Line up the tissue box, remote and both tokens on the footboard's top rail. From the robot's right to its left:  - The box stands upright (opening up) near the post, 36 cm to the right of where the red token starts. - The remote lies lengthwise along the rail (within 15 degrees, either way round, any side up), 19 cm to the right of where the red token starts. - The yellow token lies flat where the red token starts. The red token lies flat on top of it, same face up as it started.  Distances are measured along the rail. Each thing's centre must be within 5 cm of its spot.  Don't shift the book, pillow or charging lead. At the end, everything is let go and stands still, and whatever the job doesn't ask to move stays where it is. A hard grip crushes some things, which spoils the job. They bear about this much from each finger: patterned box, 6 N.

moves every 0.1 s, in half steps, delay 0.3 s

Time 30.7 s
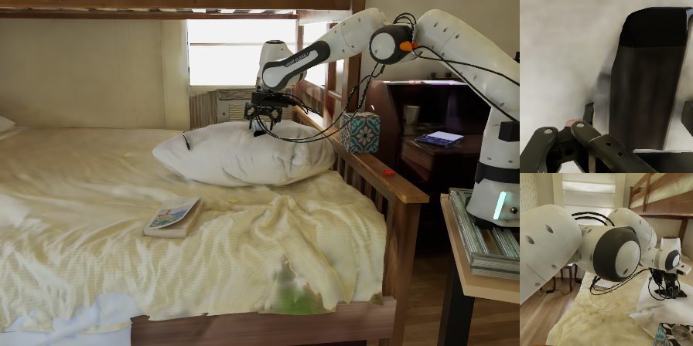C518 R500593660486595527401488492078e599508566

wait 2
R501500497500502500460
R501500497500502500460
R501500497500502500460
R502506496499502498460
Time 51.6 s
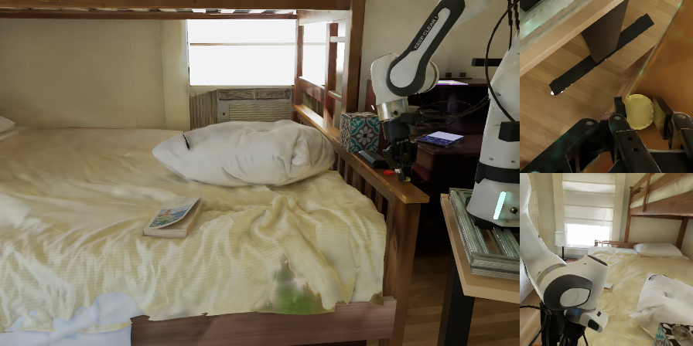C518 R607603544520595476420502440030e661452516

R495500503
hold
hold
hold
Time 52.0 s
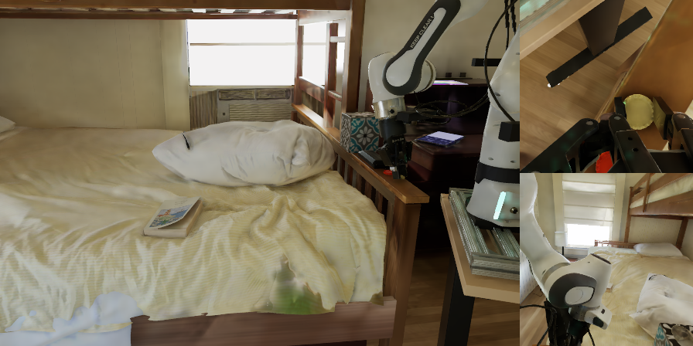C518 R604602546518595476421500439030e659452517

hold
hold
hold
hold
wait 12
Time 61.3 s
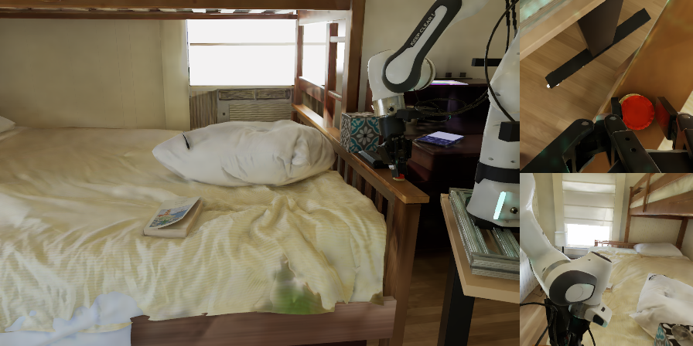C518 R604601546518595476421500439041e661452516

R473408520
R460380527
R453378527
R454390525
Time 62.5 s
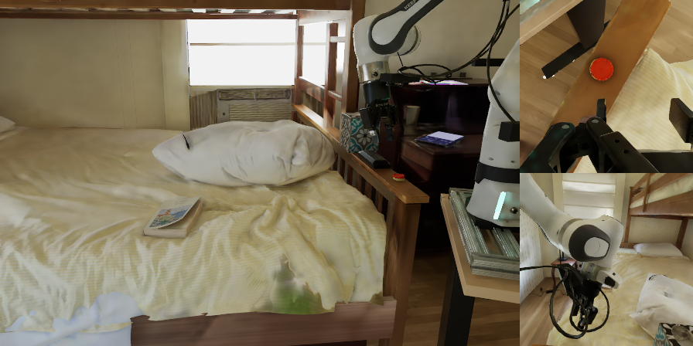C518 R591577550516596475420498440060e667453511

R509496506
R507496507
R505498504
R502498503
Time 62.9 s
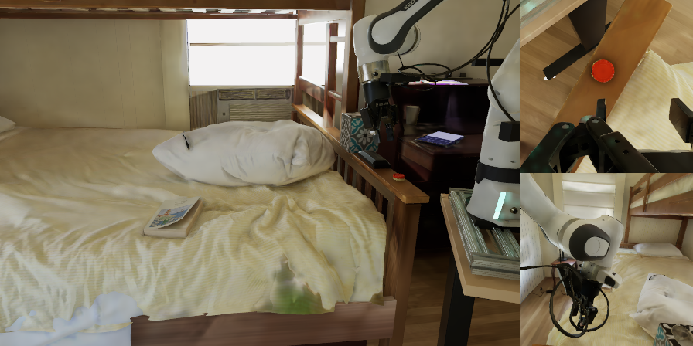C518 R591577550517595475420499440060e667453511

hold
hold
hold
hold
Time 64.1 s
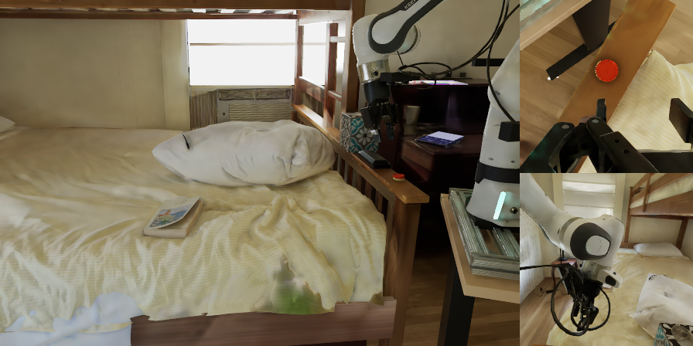C518 R592577551518595476421500439060e668453511

done
